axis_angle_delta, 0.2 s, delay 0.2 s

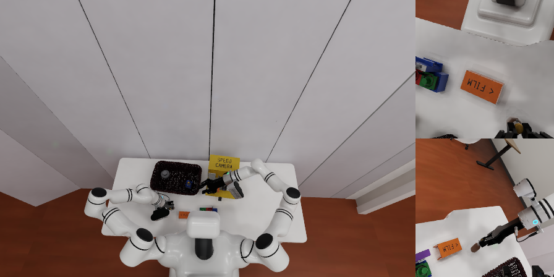R 308 23 254, -21 84 -50, 39 54 75, 33. L 252 210 75, 5 -25 -97, -31 92 -25, 13. Camera -96 -8 1435, 52 1 -85, 4 -100 1

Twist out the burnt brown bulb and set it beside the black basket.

right position: 0.0 0.0 0.0; gripper: 3.3
left position: 0.8 1.2 0.1; rotation: 0.48 0.82 -0.31 20.2; gripper: 0.0
